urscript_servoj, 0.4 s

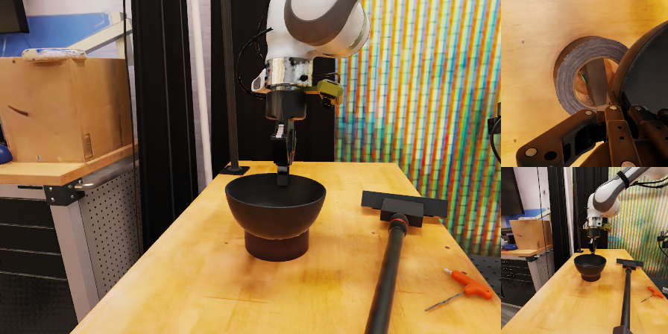R joints 4 1 -12 -125 15 124 -16, 531 -25 134, 1 23 -97, 2 97 23, 6. Camera 431 545 335, 26 -92 -29, -96 -26 -4
servoj([0.0670, 0.0118, -0.2060, -2.1849, 0.2600, 2.1689, -0.2880])
rq_move(239)

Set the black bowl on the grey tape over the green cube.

servoj([0.0059, 0.1211, -0.2517, -2.1058, 0.2557, 2.1698, -0.4093])
rq_move(255)
